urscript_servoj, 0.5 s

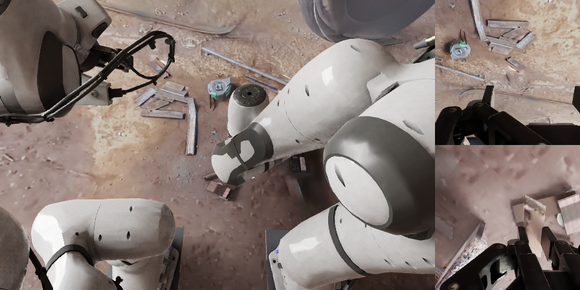R joints 28 -8 6 -171 4 162 -11, 266 -48 109, -1 0 -100, -65 76 1, 23. L joints 2 -64 8 -161 3 125 7, 343 269 443, 47 -1 -88, 3 100 0, 89. Camera -114 -2 969, 45 3 -89, 3 -100 -2
servoj([0.4866, -0.1366, 0.1029, -2.9761, 0.0623, 2.8308, -0.1973]) # right
rq_move(189) # right
servoj([0.0390, -1.1171, 0.1362, -2.8132, 0.0560, 2.1853, 0.1191]) # left
rq_move(0) # left

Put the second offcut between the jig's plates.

servoj([0.4482, -0.1256, -0.2049, -2.9110, -0.0762, 2.7875, -1.2001]) # right
rq_move(255) # right
